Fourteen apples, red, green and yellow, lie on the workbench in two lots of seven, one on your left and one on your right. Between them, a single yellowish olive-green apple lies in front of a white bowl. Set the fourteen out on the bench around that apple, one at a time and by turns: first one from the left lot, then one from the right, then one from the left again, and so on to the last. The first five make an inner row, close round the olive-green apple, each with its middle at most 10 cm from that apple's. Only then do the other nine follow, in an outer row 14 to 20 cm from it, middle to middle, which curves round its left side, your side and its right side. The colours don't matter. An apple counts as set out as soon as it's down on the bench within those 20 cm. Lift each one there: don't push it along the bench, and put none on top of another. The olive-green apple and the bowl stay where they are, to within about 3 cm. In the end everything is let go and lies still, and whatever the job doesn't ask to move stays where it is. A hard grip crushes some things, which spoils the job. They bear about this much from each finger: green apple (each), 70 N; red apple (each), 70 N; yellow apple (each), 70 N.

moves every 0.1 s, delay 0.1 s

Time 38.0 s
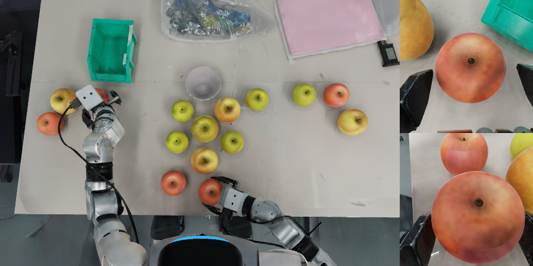C579 R502708252415540536539501592068e570677203 L420708318455565561583505556082e442678245

R498506498500499500516 L492509505
R499502499500499500512 L497505502499500500471
R500503498 L500502500500500500471
R506500496 L501500500500500500483
R511497495 L501500500500500500486
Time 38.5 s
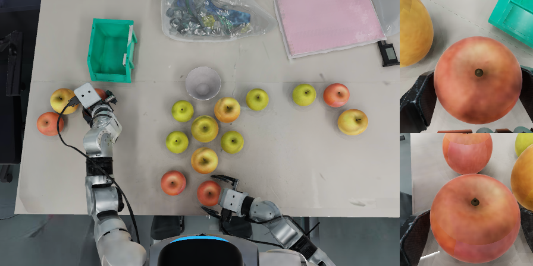C579 R502710251415539535538501592082e570677203 L418711320454565560583506556068e442676247

R518492494 L501497500500501500486
R521487494 L501495501500501500486
R530485500499504500500 L504488501500503500490
R537484508500508499500 L504482501501504500490
R546486529499519497500 L511479502502511500490
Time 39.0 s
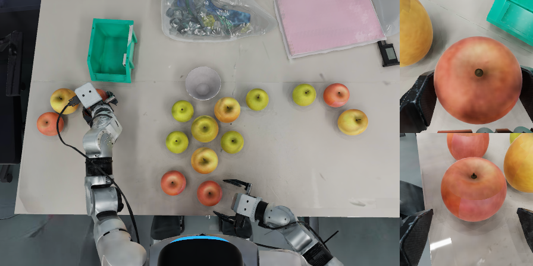C579 R512707249417542536540501592082e575670200 L419709320455566561584508554068e442676246

R553488546499528495500 L516481502502516499490
R555494559497537495500 L524486501501522499490
R555497565496542495500 L533488501501527499490
R554501566495544497500 L540491500501531499490
R555502565494545497500e494525523 L545492500501533499490
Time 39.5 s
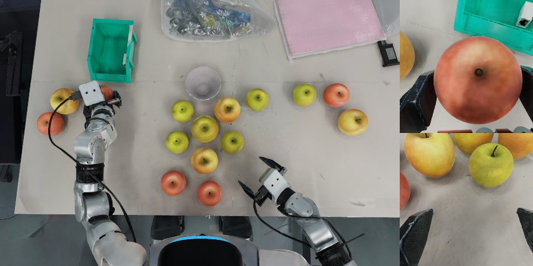C579 R533703271444547568577500564082e577666201 L427703321474565572596508528068e437674244

R557503562493545498500e491529531 L549495500501533499490
R559504559492545498500 L549499500500533499490
R560503556491547498500 L543501502501529500490
R560502555489548498500 L537500504502525500490
R554502547488546499500 L529502504502519499490
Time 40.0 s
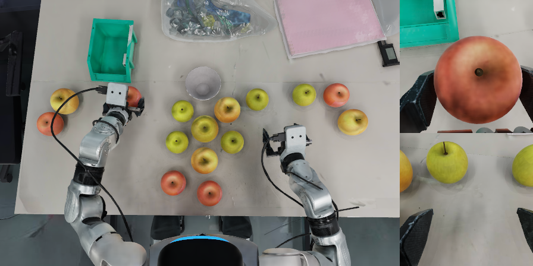C579 R556701301499551586600501501082e572677218 L448703322512566574598505479068e434671243

R549503538487542500500 L521503504501514500490
R536504523489531501500 L513501504501508499490
R527502514492521501500 L509499504502505499490
R515501505495511500500 L503497504
R507499503498504500500 L500495504
